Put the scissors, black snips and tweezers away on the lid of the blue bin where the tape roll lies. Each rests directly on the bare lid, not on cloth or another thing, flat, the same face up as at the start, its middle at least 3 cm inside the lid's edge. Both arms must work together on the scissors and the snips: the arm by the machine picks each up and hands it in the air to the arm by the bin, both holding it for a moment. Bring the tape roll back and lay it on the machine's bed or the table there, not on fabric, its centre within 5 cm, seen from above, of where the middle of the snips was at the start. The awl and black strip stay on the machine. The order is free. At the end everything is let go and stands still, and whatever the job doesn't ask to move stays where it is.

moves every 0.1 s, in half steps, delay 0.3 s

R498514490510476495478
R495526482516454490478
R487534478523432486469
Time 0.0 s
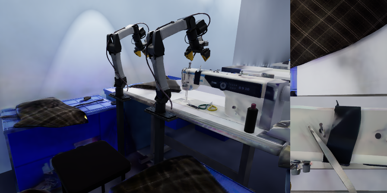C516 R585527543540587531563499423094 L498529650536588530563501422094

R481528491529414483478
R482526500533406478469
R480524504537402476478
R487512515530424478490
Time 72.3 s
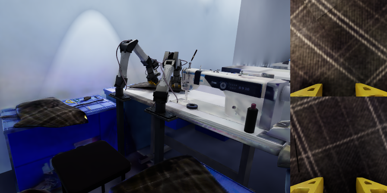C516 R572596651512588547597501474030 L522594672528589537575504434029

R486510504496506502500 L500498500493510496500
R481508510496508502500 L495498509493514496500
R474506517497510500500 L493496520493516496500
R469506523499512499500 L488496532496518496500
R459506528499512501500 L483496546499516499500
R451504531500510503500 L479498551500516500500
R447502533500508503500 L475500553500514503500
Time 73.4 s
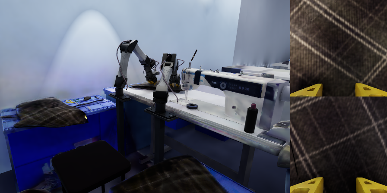C516 R569595654520588542592497461030 L521594678536589528565497424029

R455500524502500504500 L481496537503506503500
R456500523503498505500 L481496534503506503500
R457500521503498505500 L482496532503504503500
R457500521503498505500 L484496534503504503500
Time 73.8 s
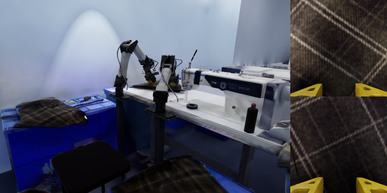C516 R566595656522589541590498457030 L519594682537589526562497422029

R456500523503498505500 L484496534
R457500521502496504500 L483494531503504503500
R460498518502496504500 L485494526
R461500517503494505500 L487494523
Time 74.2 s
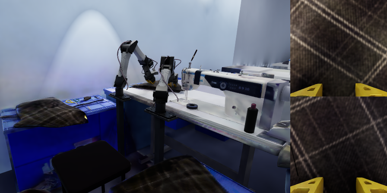C516 R565595657523588541589498454030 L518594684538589525560497420029

R463500515503494505500 L489492522
R464500514502492507500 L489492522
R466500515503492505500 L489492522
R500500500500500500500 L500500500500500500500
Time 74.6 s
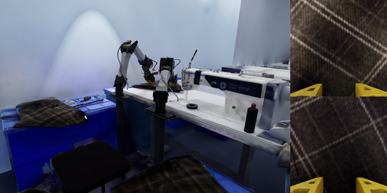C516 R564595658524589540588497453030 L518594685538589525559498419029

R500500500 L500500500
hold
hold
hold
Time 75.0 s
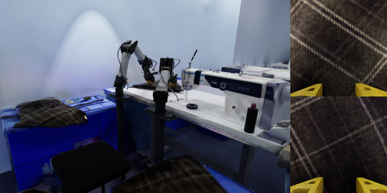C516 R563595658524588540588498453030 L517594686538589524559497419029

hold
hold
hold
hold
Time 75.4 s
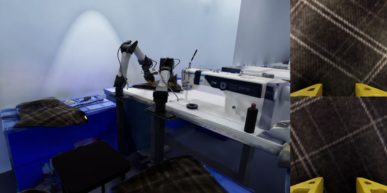C516 R563596658524589540588498453030 L517594686538589524559497419029

R496500504 L499502504
R493500507500502500500 L496502510500502500500
R489500512501504501500 L495502517500504500500
R485498516 L493502523500506500500
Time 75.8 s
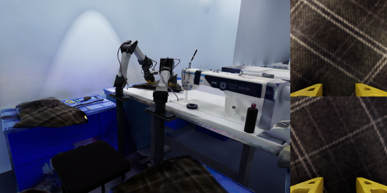C516 R563596658524589540588498453030 L517594686538589524559497419029

R485498516503504500500 L492500525
R484500515 L490500523499506501500
R481500513504504498500 L490498523
R482500511 L493498520
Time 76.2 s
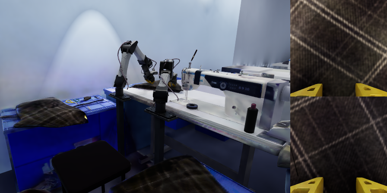C516 R563595659525588540587498451030 L517594688539589524557497418029

R485500508 L494498516
R488500508 L494498513
R488500508 L495496512
R500500500500500500500 L500500500
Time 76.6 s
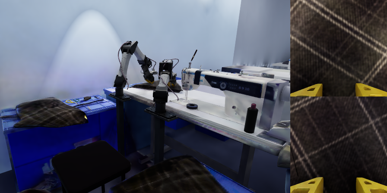C516 R562595660527588540586497449030 L517594689539589522555496417029

L500500500500500500500
hold
hold
hold
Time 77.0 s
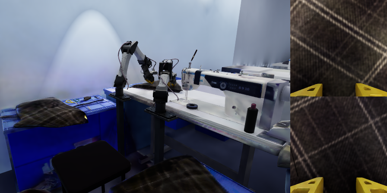C516 R562595660527588540586497449030 L517594689539590521555496417029

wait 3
R497500503504502498500 L499500504
R495500506507502495500 L495500509500502500500
R492500509510504495500 L495500514
R488500511511504494500 L494500519500504500500
R489500509511504494500 L494500516
R489500512507504495500 L494500516500506500500
R492500506 L496498510
R493500505 L498498506
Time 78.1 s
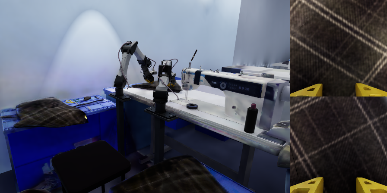C516 R561595662530586542585496447030 L516595691540589521554496416029

R495500503 L499498504
R495500503 L499498504
R500500500500500500500 L500500500
hold
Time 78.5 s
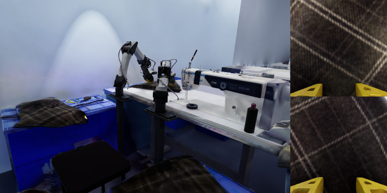C516 R561595662532585542584495446030 L516595692540589520552496415029

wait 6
R504486501503500500500 L501486496503500497500
R507472501506502500500 L504472493504500493500
R507450504510502498500 L501450490508500488500
R507428507513500498500 L498430485510500485500
R507400507518500497521 L482412469510496485513
R507374507522502496521 L476396455512492487513
R506346508528500495529 L470390444512488487520
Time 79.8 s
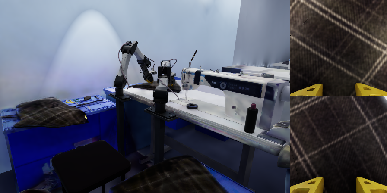C516 R561595662532585542584495446030 L514594691540589520553496415029

R505350510528500495520 L482412463511490488514
R505356510528500495509 L495442482508494491506
R505340510531500495500 L486448474507492493500
R505354507528500495519 L487454472505494494513
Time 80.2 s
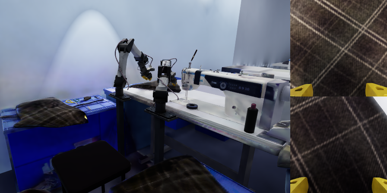C516 R561592662533584543584495446069 L509583684542587525556497417055

R504336504531500495519 L475432462508490494513
R504352504528500495509 L486436477509492492507
R504338501531500495500 L476428463509488492500
R504354501528500495506 L486444474508492491513
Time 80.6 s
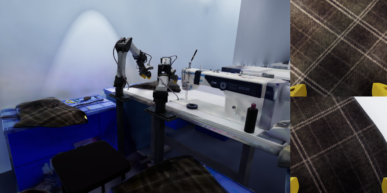C516 R561585663533582547584497445088 L506580681540588526559497419067

R504354498528500495506 L475436462509490492513
R503352497528500495500 L467426455509488492507
R503360497527500497500 L467430452508488494514
R503368497525500496500 L480434469511490491513
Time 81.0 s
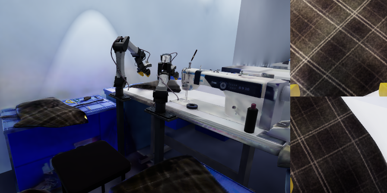C516 R561578663534579550584499445093 L502574676539587529562498422080

R503380497524500497500 L486452477508492494506
R503392497521500497500 L487466478505494494500
R503394497521500497500 L490466481505494494500
R503394497521500497500 L493464481508494494500
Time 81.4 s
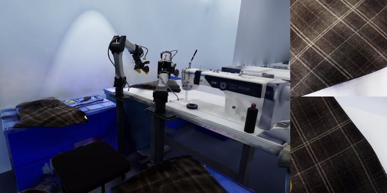C516 R561573663534578553584500445093 L497567671537587532566499425093

R503392497521500497500 L493464481508496494500
R503392497521500497500 L493464481508496494500
R503392497521500497500 L497468482507498493500
R503390497522500496500 L499472486507498493500
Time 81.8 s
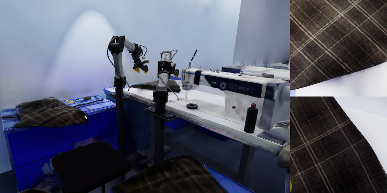C516 R561573663534578553584500445093 L495566670536587533568499427093

R503390497522500496500 L501476487507498493500
R503396497521500497500 L501478487505498494500
R503408497518500497500 L502478489505498494500
R503432500515500498500 L502476489507500493500
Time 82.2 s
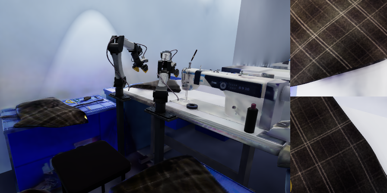C516 R561571663534577553584500445093 L494564668536587534569500428093

R501468499508500499500 L502480491505500494500
L505488494
R500514500 L505498497
R500514500 L504500498
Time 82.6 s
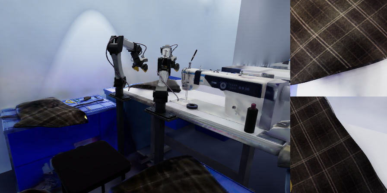C516 R561558663536571561584504446093 L493562667537585537570500428093

R500514500 L504500498
R500514500 L504500498
R499512501
R500510500
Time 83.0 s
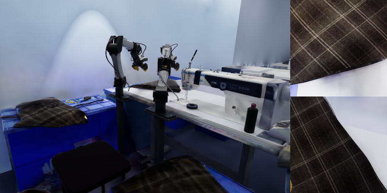C516 R561558663535571561584505446093 L493561667537585537570500429093

R501510501
R501510501
R500510503
R500508503
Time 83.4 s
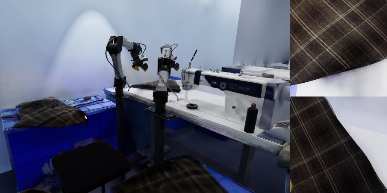C516 R561558663535571560584505446093 L494561667538585536570500428093

R500504503
hold
R500492500
R500492500
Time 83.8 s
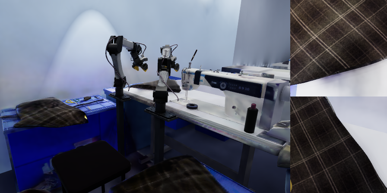C516 R561560663535572560584504446093 L494561667538585536570499428093

R500492500
R500492500
R500492500
R500492500
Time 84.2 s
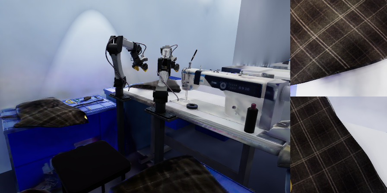C516 R561560663535572559584504446093 L494561667538585536570499428093

R500492500
R500492500
R500492500
R500492500
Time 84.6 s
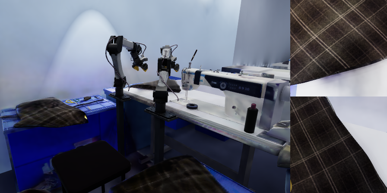C516 R561560663535572559584504446093 L494561667538585536570499428093

R500492500
R500492500
R500492500
R501492501
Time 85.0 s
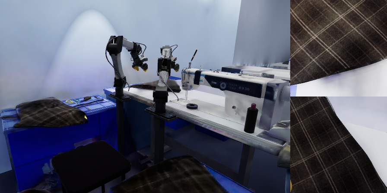C516 R561560663535572559584504446093 L494561667538585536570499428093

R503492500
R500492500
done
